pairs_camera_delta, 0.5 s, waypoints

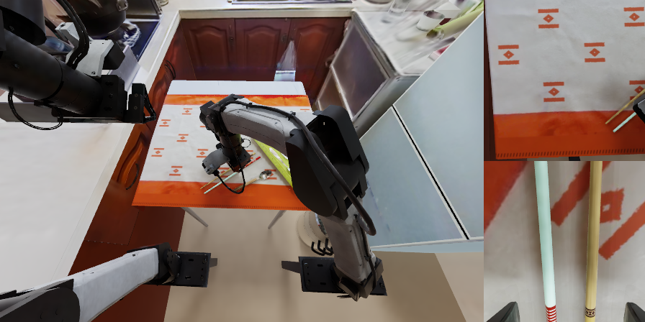R -23 13 594, 5 50 86, -59 -68 43, 51. L -233 -95 344, 4 4 100, 100 2 -4, 98. Camera 558, -2 -49 -87

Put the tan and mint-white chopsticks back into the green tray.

R: position x=+1 y=+17 z=+23 rotation rx=+0.4 ry=-0.8 rz=+0.4 grip=+1 | L: position x=+0 y=+0 z=+0
